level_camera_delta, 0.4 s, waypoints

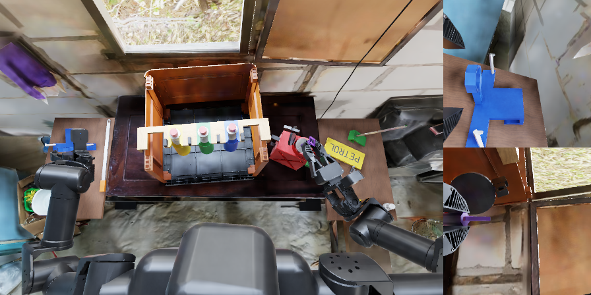R 300 822 252, -42 7 90, 90 11 41, 16. L -622 935 251, -70 60 40, 71 67 23, 73. Camera 1049, -1 96 28, 100 1 0

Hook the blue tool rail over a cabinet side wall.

R501501500502480497484 L486513510500500500499
